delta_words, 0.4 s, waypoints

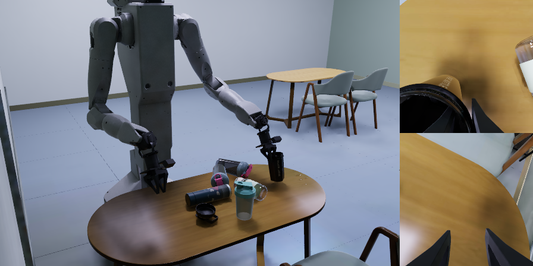R -159 729 1323, 31 83 -47, -62 -20 -76, 36. L 372 789 1751, 26 82 -50, -88 -1 -48, 16. Base. Head 0 65. Camera 932, 0 34 94, 100 0 0

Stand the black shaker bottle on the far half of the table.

R right 55 down 22 away 32 tipaway 7 ccw 10 tipleft 4 open 1 L right 18 up 5 near 19 tipaway 1 close 16 B500500501
